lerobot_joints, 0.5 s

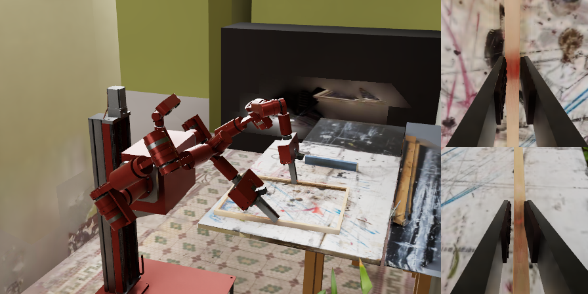R joints 35 79 -9 -95 76 79 86, 549 -186 26, 74 1 -67, 0 -100 -1, 11. L joints -35 95 9 -50 -114 96 -55, 552 147 23, 21 -1 -98, -1 -100 1, 11. Torso joints 360. Base. Head 5 45. Camera 846 -1620 804, -30 89 -34, 95 32 0
{"right_j1.pos": 34.9, "right_j2.pos": 78.9, "right_j3.pos": -9.5, "right_j4.pos": -94.8, "right_j5.pos": 75.8, "right_j6.pos": 79.0, "right_j7.pos": 86.3, "right_grip.pos": 12, "left_j1.pos": -34.9, "left_j2.pos": 95.2, "left_j3.pos": 8.6, "left_j4.pos": -50.3, "left_j5.pos": -114.5, "left_j6.pos": 96.1, "left_j7.pos": -55.0, "left_grip.pos": 12, "t1.pos": 360.2, "forward.pos": 0.0, "left.pos": 0.0, "turn_left.pos": 0.0, "pan.pos": 4.6, "tilt.pos": 44.8}

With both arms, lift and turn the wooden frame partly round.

{"right_j1.pos": 36.3, "right_j2.pos": 78.6, "right_j3.pos": -8.0, "right_j4.pos": -93.0, "right_j5.pos": 77.8, "right_j6.pos": 80.0, "right_j7.pos": 83.8, "right_grip.pos": 0, "left_j1.pos": -36.3, "left_j2.pos": 97.0, "left_j3.pos": 8.5, "left_j4.pos": -45.1, "left_j5.pos": -115.5, "left_j6.pos": 98.9, "left_j7.pos": -52.1, "left_grip.pos": 0, "t1.pos": 360.2, "forward.pos": 0.0, "left.pos": 0.0, "turn_left.pos": 0.0, "pan.pos": 4.6, "tilt.pos": 44.6}
